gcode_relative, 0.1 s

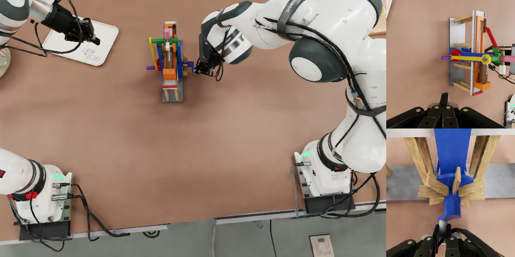R 423 -93 35, 4 57 -82, 100 -7 0, 13. L 417 257 286, -4 -57 -82, -6 -82 57, 0. Camera -210 -24 1088, 33 -2 -94, -9 -100 -1

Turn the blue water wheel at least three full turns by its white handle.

T1 G91 G1 X-2.1 Y0.2 Z2.4 A0.0 B0.0 C0.0 S0.3
